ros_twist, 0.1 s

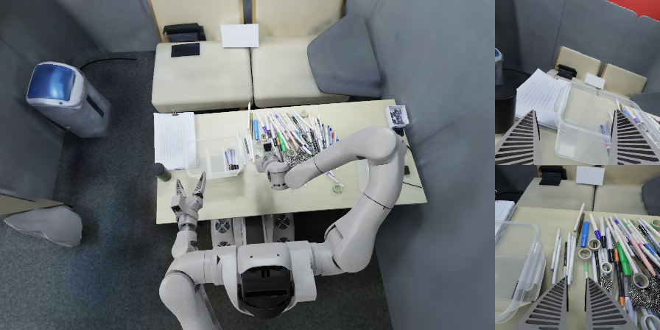R 453 -49 164, 54 11 -84, 15 -99 -3, 29. L 354 272 207, 93 3 -37, 15 -94 31, 119. Camera 33 34 1272, 32 -1 -95, -6 -100 -1

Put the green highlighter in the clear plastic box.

right_twist: {linear: {x: 0.044, y: -0.118, z: -0.077}, angular: {x: 0.05, y: -0.22, z: 0.01}}
right_gripper: {position: 0.029}
left_twist: {linear: {x: 0.000, y: 0.000, z: 0.000}, angular: {x: 0.00, y: 0.00, z: 0.00}}
left_gripper: {position: 0.119}
